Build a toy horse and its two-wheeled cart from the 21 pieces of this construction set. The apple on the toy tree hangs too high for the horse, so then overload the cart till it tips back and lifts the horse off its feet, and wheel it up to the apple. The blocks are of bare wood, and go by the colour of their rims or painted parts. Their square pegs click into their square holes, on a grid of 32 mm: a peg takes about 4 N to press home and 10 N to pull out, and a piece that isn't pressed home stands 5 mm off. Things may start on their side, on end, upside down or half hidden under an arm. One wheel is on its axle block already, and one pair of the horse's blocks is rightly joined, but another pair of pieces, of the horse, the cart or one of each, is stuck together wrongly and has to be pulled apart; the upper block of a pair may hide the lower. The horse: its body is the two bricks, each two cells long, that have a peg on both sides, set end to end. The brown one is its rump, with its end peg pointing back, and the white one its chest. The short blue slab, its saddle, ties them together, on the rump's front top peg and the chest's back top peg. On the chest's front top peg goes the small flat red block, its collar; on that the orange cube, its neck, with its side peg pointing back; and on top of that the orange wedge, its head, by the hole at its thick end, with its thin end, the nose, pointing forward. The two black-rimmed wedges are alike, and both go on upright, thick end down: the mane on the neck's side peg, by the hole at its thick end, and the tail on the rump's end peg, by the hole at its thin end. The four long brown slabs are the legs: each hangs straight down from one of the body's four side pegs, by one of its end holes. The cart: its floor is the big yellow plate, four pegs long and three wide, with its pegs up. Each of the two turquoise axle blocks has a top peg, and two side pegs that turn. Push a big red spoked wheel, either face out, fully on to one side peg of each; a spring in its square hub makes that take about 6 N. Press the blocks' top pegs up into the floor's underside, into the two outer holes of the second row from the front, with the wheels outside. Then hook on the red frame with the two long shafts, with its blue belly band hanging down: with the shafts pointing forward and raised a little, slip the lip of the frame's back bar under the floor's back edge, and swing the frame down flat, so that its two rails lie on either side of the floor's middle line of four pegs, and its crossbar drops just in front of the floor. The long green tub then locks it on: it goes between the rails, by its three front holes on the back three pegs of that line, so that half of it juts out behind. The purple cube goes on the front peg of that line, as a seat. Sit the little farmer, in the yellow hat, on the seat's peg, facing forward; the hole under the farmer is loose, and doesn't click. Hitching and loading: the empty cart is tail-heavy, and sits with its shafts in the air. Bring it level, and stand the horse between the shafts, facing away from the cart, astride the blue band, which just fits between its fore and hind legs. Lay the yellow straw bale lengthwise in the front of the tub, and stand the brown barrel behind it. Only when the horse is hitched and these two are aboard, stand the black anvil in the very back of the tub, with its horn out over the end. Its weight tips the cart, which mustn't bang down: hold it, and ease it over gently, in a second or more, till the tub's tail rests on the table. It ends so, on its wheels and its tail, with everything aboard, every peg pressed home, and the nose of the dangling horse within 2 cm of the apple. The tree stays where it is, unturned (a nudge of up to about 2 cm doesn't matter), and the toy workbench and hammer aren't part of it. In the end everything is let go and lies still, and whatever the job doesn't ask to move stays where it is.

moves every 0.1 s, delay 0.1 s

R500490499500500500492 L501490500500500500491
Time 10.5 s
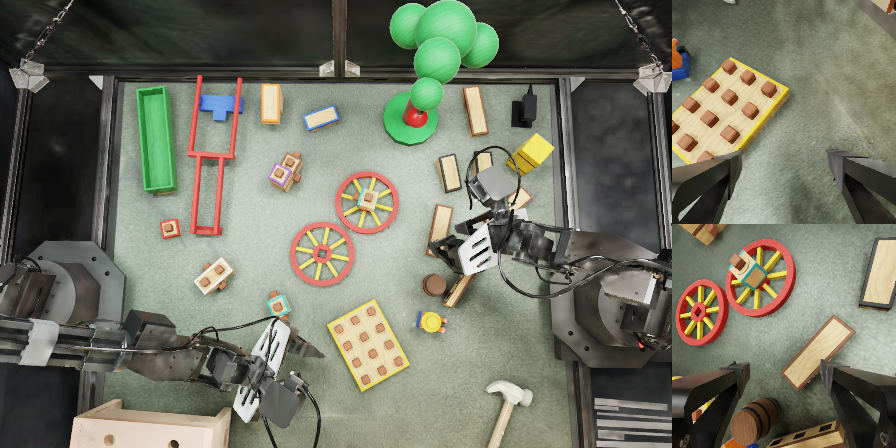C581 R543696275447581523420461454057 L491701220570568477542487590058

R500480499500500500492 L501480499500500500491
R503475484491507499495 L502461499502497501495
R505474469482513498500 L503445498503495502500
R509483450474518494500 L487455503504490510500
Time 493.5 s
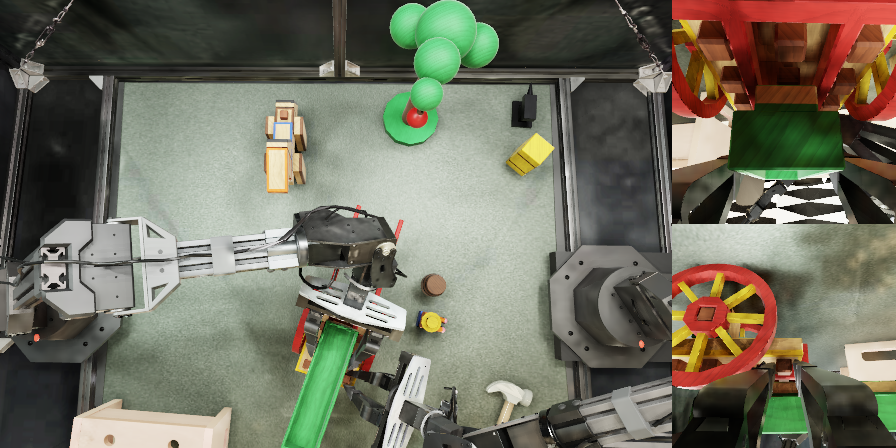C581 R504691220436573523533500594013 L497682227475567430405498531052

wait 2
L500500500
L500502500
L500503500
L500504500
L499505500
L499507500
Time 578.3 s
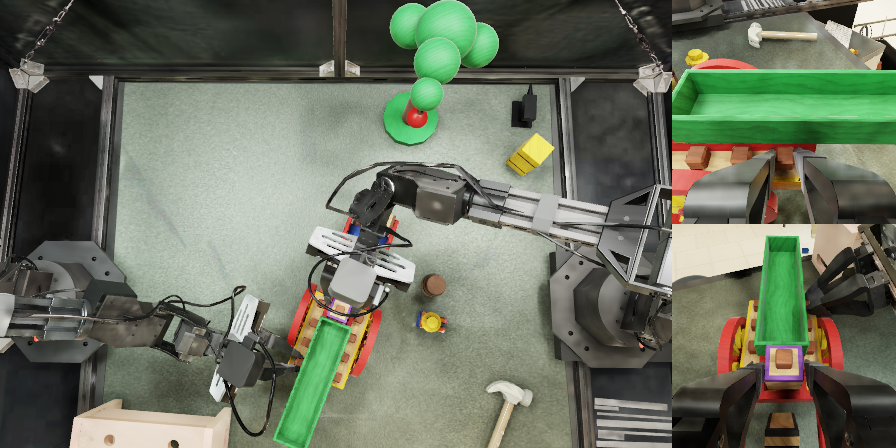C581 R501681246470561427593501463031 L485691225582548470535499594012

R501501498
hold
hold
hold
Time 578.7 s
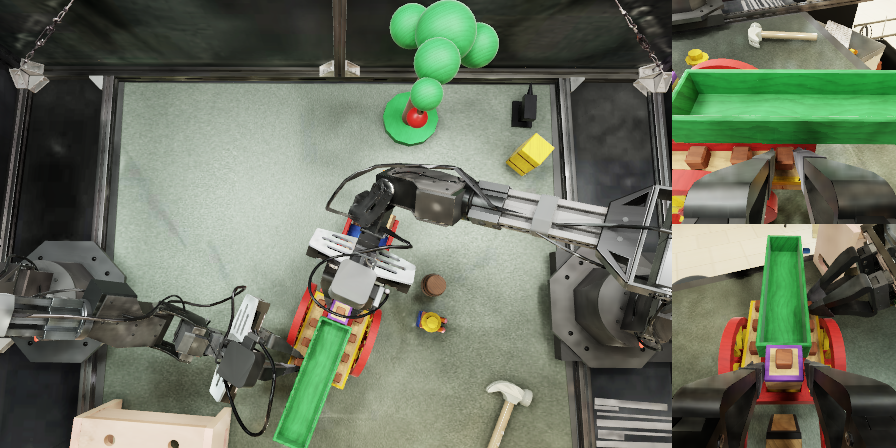C581 R501682245471561427593501463031 L485691225582548470535499594012

hold
R499497499
R500494498
R500493498
R500495498
R500498499
R499499499
R500501499
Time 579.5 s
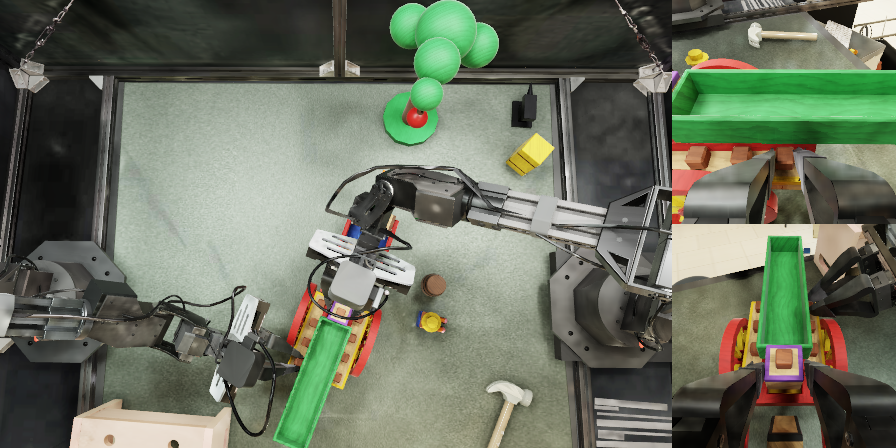C581 R501682245471561427593500463031 L485691225582548470535499594012

hold
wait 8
R500501500
R500502500
R500503500
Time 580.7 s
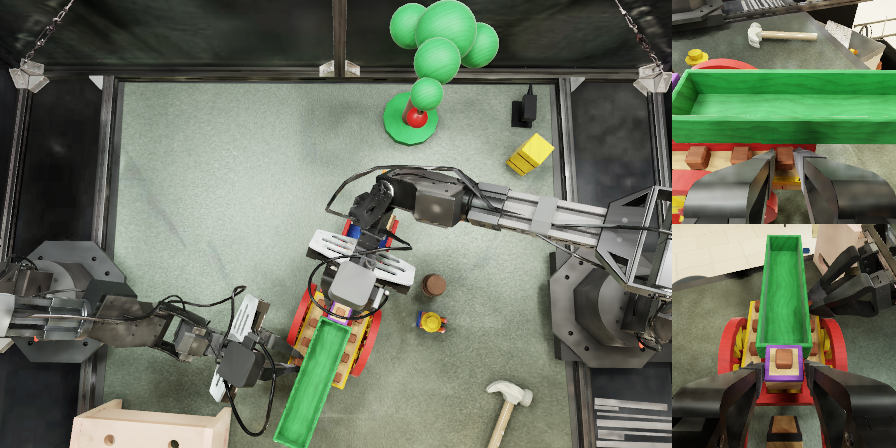C581 R501682245470561427593501463031 L485691225582548470535499594012

R500505500
R500506500
R500507500
R500505500
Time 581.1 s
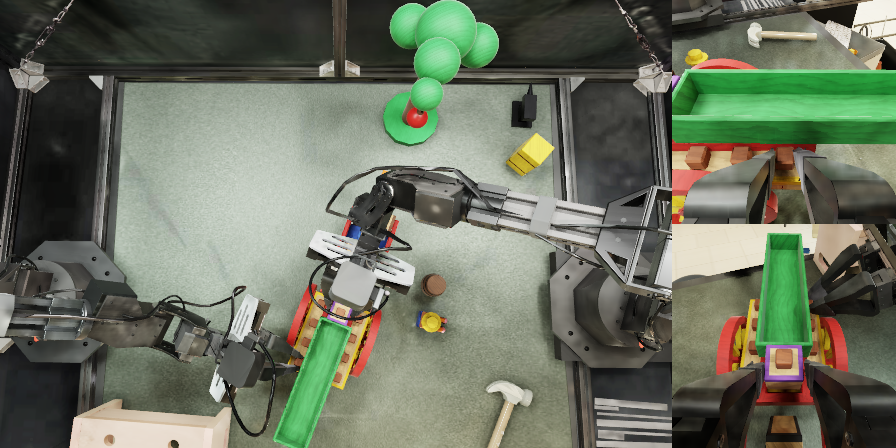C581 R501683245470561427593501463031 L485691225582548470535499594012

R500506500
R501508500501500498490
R501509501
R502509502
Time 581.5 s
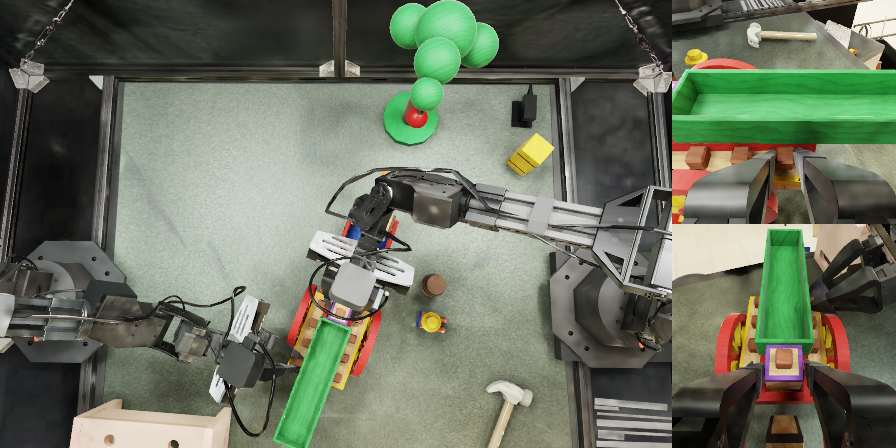C581 R501684245471562427593501463031 L485691225582548470535499594011

R502511502501500498490
R503511502
R504512502501499497490
R504513503502499497490
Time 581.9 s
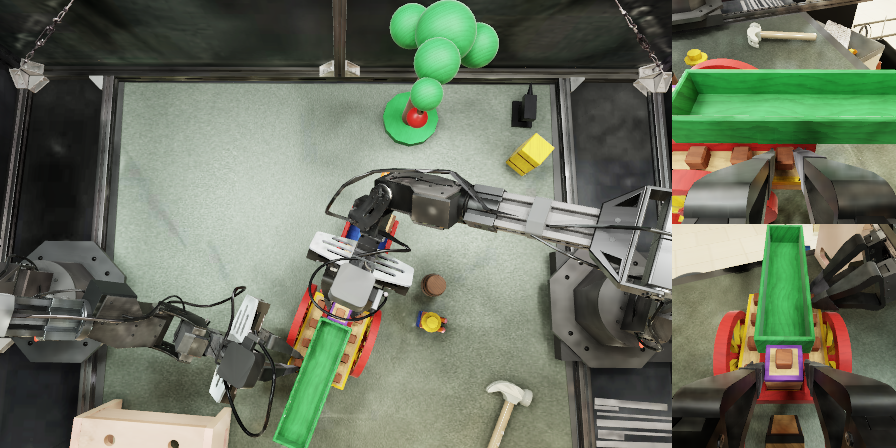C581 R501685245471562427593500463031 L485691225582548470535499594011

R504512503502499497490
R505515503502499497490
R506517503502499496490
R505516504502499496490
R506518504503499496490
R500500500500500500490
R500500500
R501502499
R501503500
R502506500501500499490
R503508501501501498490
R503510501501502498490
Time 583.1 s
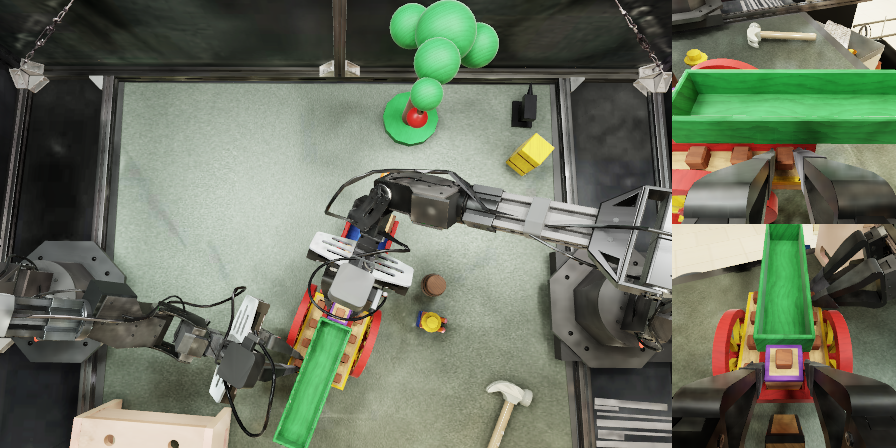C581 R501686245471562427593500463031 L485691225582548470535499594011

R504512501502501498490
R504513502502500498490
R503513502502498497490
R504513501502495497490
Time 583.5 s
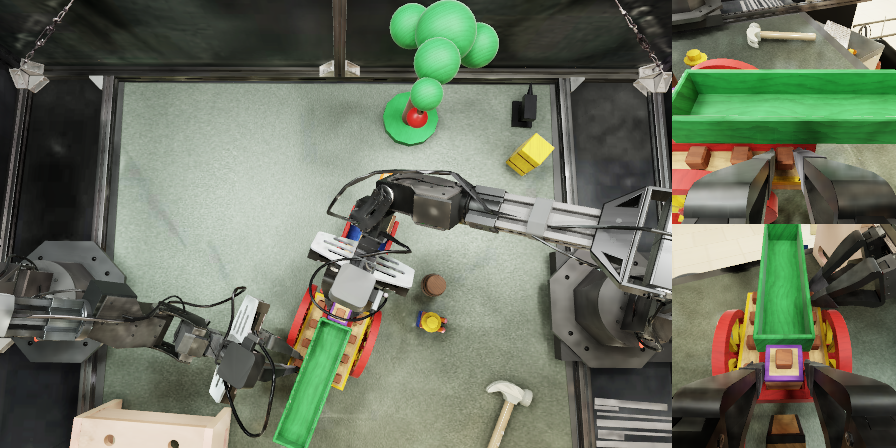C581 R501686245470562428592501462031 L485691225582548470535499594011

R504513502501495497490
R504513502502496497490
R504512502502498498490
R504512502502500498490
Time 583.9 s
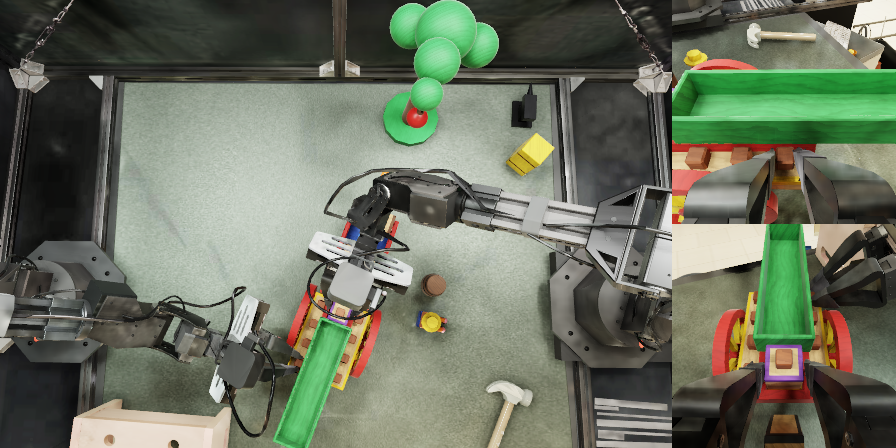C581 R501686245471562427593500463031 L485691225582548470535500594011

R504512502502500498490
R504512501
R504512501502499498490
R504513502502499498490
R504512502502499498490
R504512501502499498490
R504512502502499498490
R504512501502499498490
R504512502502499498490
R503509501
R503506502501500498490
R502505502
R502503501501500499490
R502501501
R502500501
R502500501
R502499501
R502498501
R502498501
R502497501
R502497501
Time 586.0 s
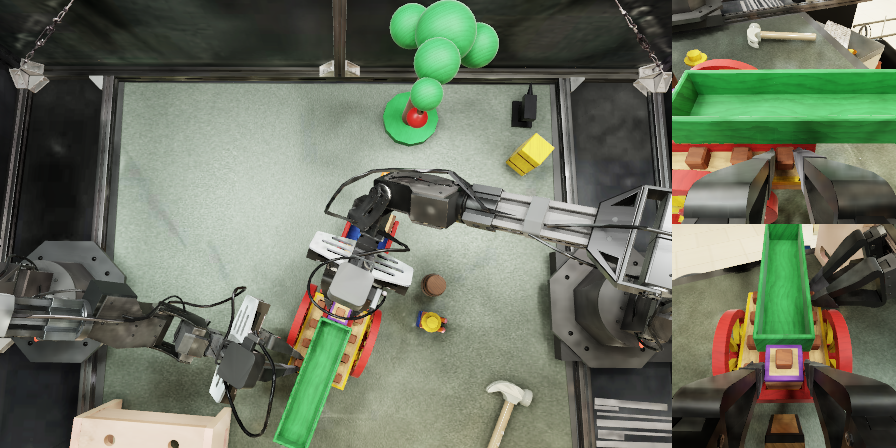C581 R501686245471562427593499463031 L485691225582548470535499594011

R502497501
R502497502
R502497501
R502498501
R501497501
R501497501
R501498500
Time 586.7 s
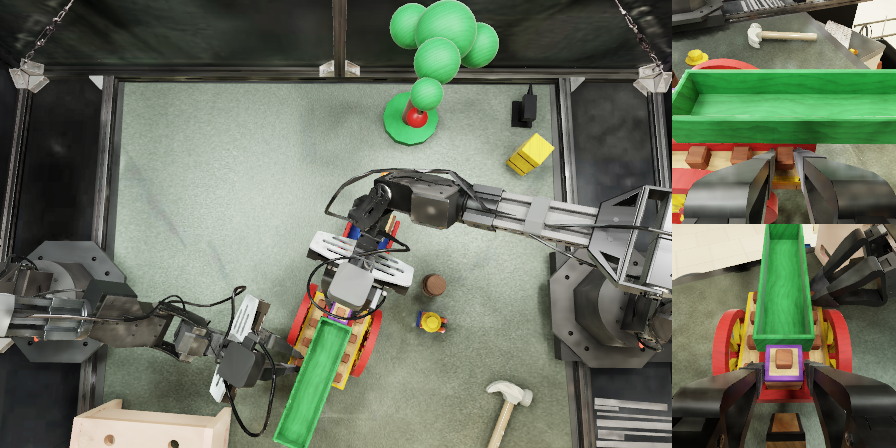C581 R502686245471562427593499462031 L485691225582548470535499594011

R501498500
R501498501
R501498501
R501498500
hold
R501498500
R501498500
R500499501
R499500501500499499490
R499501501500499499524
R499500501500499500524
R499500500500500500520
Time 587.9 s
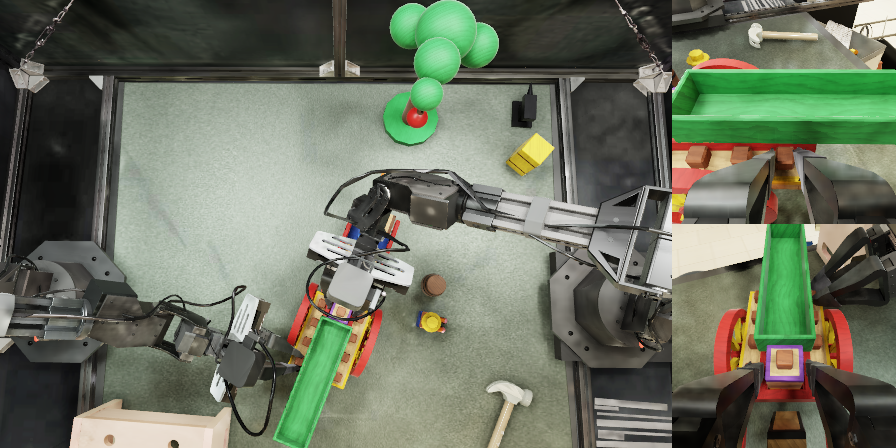C581 R503686245473563427593498464050 L485691226582548470535499594011

R496500501
R496500501
R496500502
R497500501
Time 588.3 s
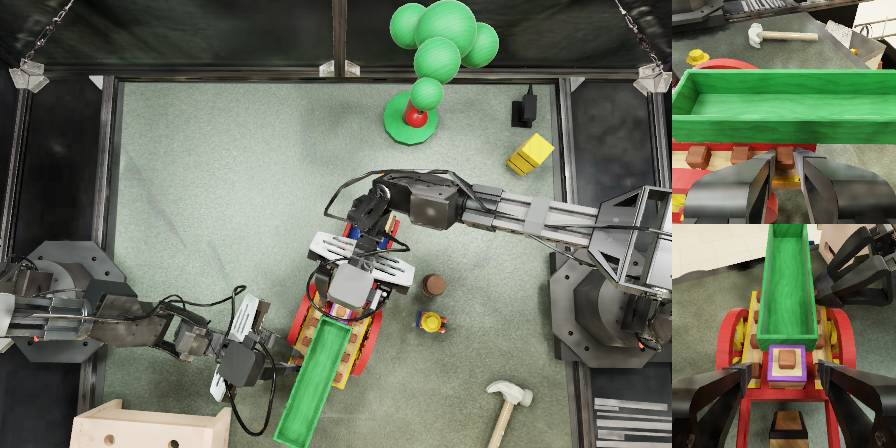C581 R502686245473564428593498464054 L485691226582548470535499594011

R498501500
hold
R500502500
hold
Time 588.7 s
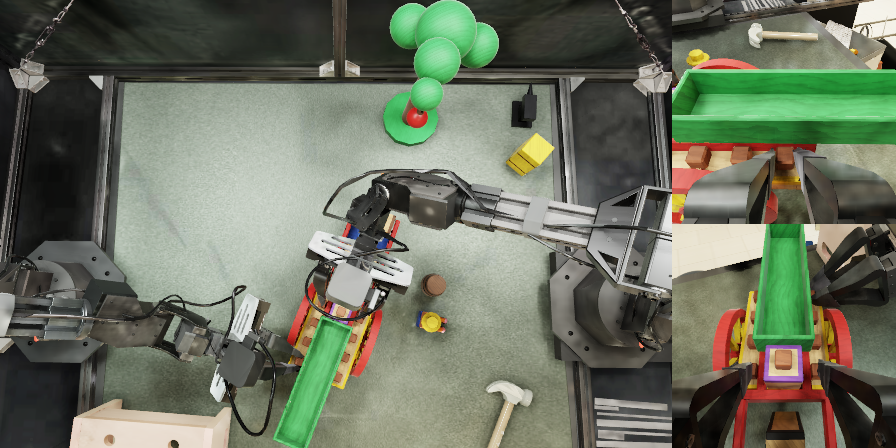C581 R502686245472563428593498463054 L485691226582548470535499594011

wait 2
R501493504
R502485507
R504474511
R505465514
R509456514500502501500
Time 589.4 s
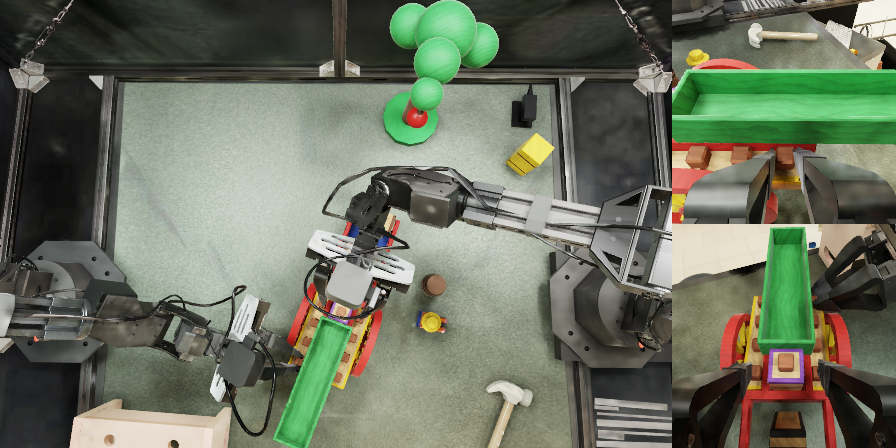C581 R503680246474563427593496464054 L485691226582548470535499594011

R512452511499502500500
R517454505497503499500
R521459501496503498500
R526466499494504495500
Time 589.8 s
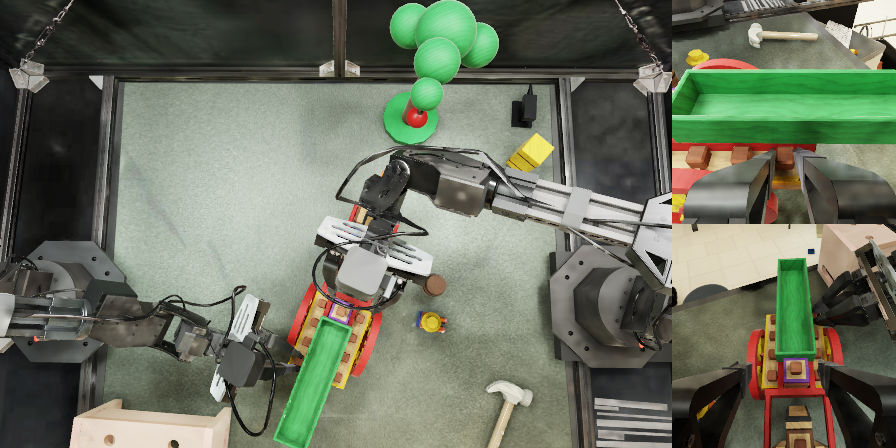C581 R507666247473561426592494462054 L485691226582548470535499594011

R530473496493505493500
R533479494492506491500
R535483493491507489500
R540489492490509486500
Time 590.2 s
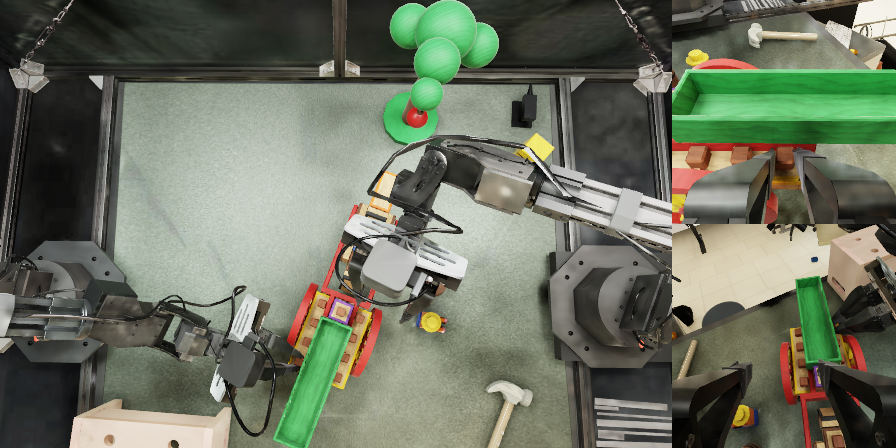C581 R517657244475557422588481457054 L485691226582548470535499594011

R544493493489510483500
R552503496489515476500
R558511499489518470500
R559521507492521467500
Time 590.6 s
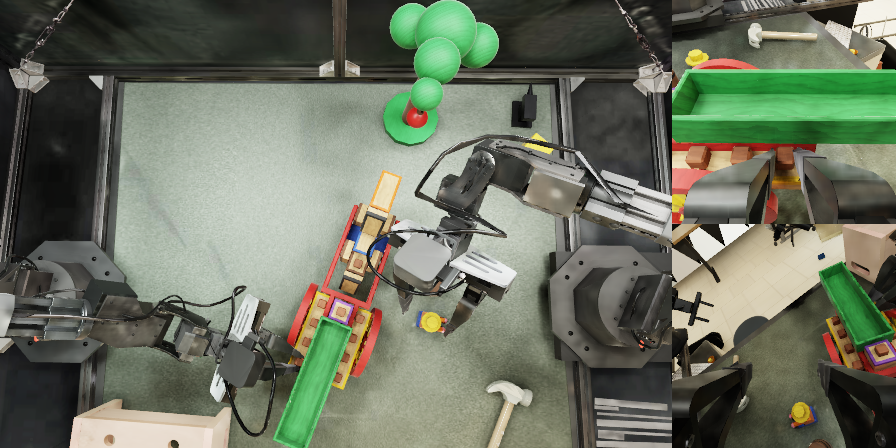C581 R534657242476553419571452448054 L485691225582548470535499594011

R557530514496522465500
R552536525501523463500
R549538532504522463500
R547538543508522464500
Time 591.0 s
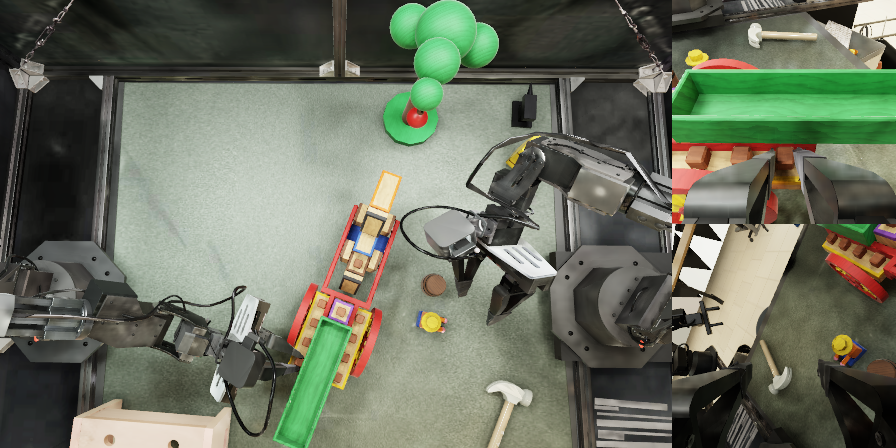C581 R551667249479562424527429435054 L485691225582548470535499594011

R545538550511522464500
R543535557514521467500
R542532561515519468500
R539525564517517472500
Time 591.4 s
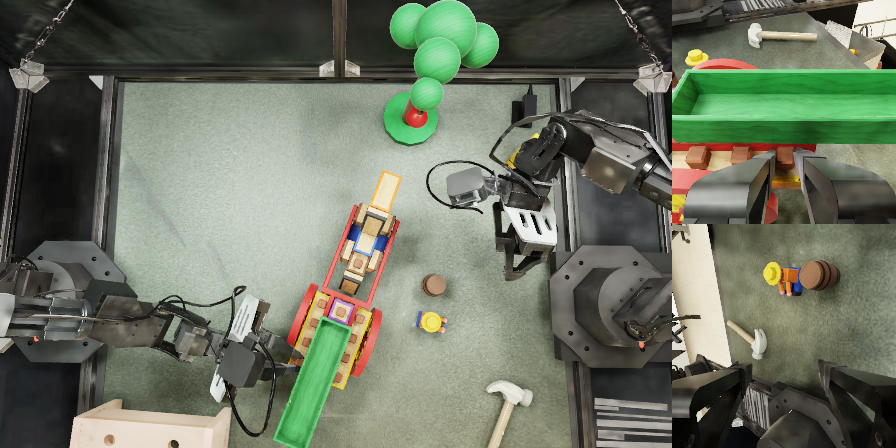C581 R565679267490579440479439424054 L485691225582548470535499594011

R536520565517515475500
R530515557515512480500
R526512549513510483500
R522508543511508486500
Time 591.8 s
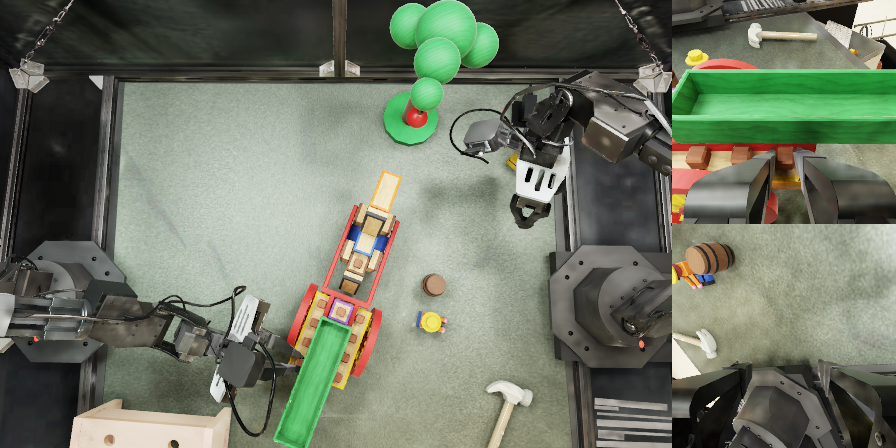C581 R575684286503590456453463420054 L485691225582548470535499594011

R519506540511507488500
R518505538510507489500
R518505538510507489500
R517504539510507489500
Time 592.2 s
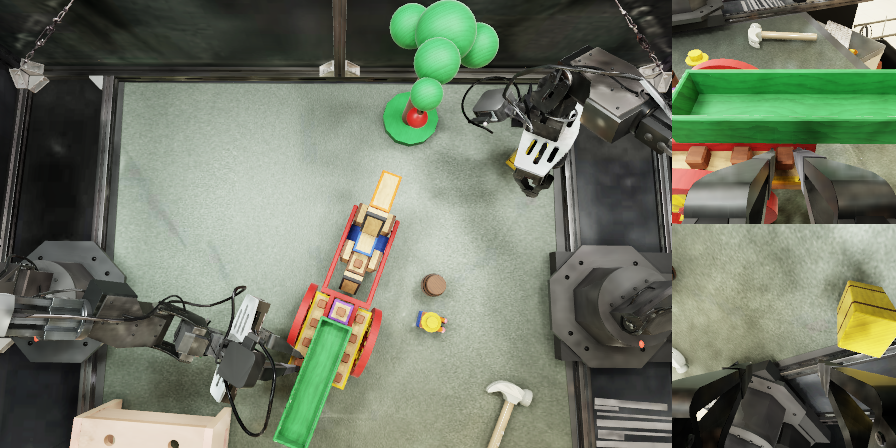C581 R580685299512593466442479421054 L485691225582548470535499594011

R516504540511507489500
R510504539511506490500
R505505537510506491500
R501511527507504494500
